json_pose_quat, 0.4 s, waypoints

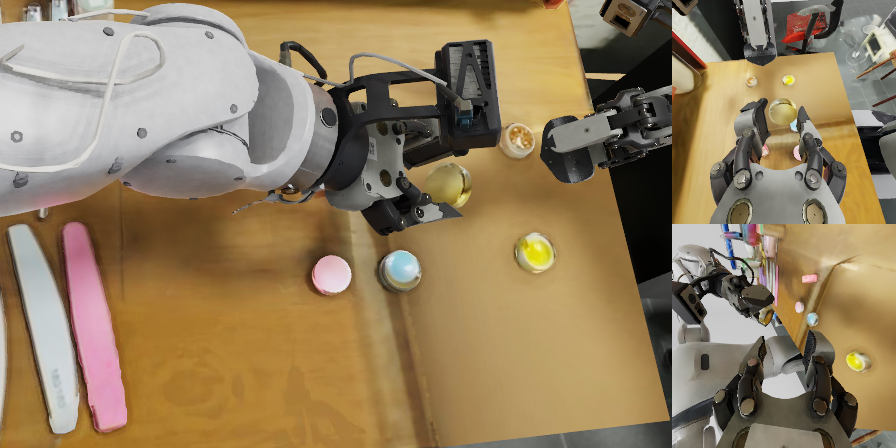R 391 -170 154, -13 88 -45, 20 -42 -89, 53. L 355 -64 148, -1 -89 -46, -100 2 -2, 37. Camera 137 204 704, 30 -29 -91, -8 -96 28
{"right": {"position": [0.391, -0.170, 0.154], "rotation": [0.525, -0.843, -0.117, 0.002], "gripper": 0.053}, "left": {"position": [0.355, -0.064, 0.148], "rotation": [0.364, 0.595, -0.614, 0.369], "gripper": 0.037}}

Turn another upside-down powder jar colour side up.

{"right": {"position": [0.374, -0.150, 0.169], "rotation": [0.617, -0.785, -0.059, 0.001], "gripper": 0.055}, "left": {"position": [0.367, -0.073, 0.164], "rotation": [0.453, 0.539, -0.549, 0.450], "gripper": 0.000}}
